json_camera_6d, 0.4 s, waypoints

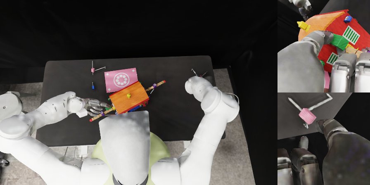R 417 -98 1240, -2 -21 98, -98 -19 -6, 28, tips -41 -74 199, -38 -108 198, -20 -74 103, 1 -77 96, 20 -84 87. L -172 86 1103, 96 27 1, -8 26 96, 14, tips -42 82 195, -40 104 196, -20 74 102, 0 76 96, 18 82 86. Camera 1217, 1 -33 -94
{"right": {"position": [0.417, -0.098, 1.240], "rotation": [-0.201, 0.959, 0.200, -0.979, -0.193, -0.057], "gripper": 0.028, "thumb": [-0.041, -0.074, 0.199], "index": [-0.038, -0.108, 0.198], "middle": [-0.020, -0.074, 0.103], "ring": [0.001, -0.077, 0.096], "little": [0.020, -0.084, 0.087]}, "left": {"position": [-0.172, 0.086, 1.103], "rotation": [-0.257, 0.927, -0.271, -0.080, 0.259, 0.962], "gripper": 0.014, "thumb": [-0.042, 0.082, 0.195], "index": [-0.040, 0.104, 0.196], "middle": [-0.020, 0.074, 0.102], "ring": [0.000, 0.076, 0.096], "little": [0.018, 0.082, 0.086]}}

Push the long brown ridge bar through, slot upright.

{"right": {"position": [0.417, -0.097, 1.240], "rotation": [-0.200, 0.959, 0.200, -0.980, -0.193, -0.057], "gripper": 0.029, "thumb": [-0.041, -0.075, 0.199], "index": [-0.038, -0.108, 0.198], "middle": [-0.020, -0.074, 0.103], "ring": [0.001, -0.077, 0.096], "little": [0.020, -0.084, 0.087]}, "left": {"position": [-0.166, 0.083, 1.104], "rotation": [-0.256, 0.928, -0.270, -0.085, 0.257, 0.963], "gripper": 0.000, "thumb": [-0.042, 0.081, 0.195], "index": [-0.040, 0.103, 0.196], "middle": [-0.020, 0.074, 0.102], "ring": [0.000, 0.076, 0.096], "little": [0.018, 0.082, 0.086]}}
